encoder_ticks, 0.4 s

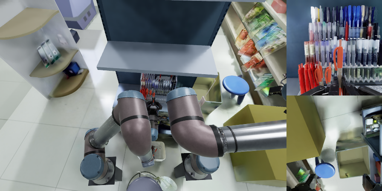R joints 0 -115 102 -89 -65 -63, 243 -661 432, 43 -21 -88, 42 91 -1, 87. L joints 9 -52 137 -229 -20 -212, 443 -60 141, 97 -13 -21, -14 -99 -3, 8. Camera -102 23 998, 57 -1 -82, -4 -100 -2
2042,738,3207,1031,1310,1334,87,2147,1456,3606,-562,1818,-362,8

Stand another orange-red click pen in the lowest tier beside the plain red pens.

2042,738,3207,1031,1310,1334,88,2185,1526,3567,-691,1844,-262,0
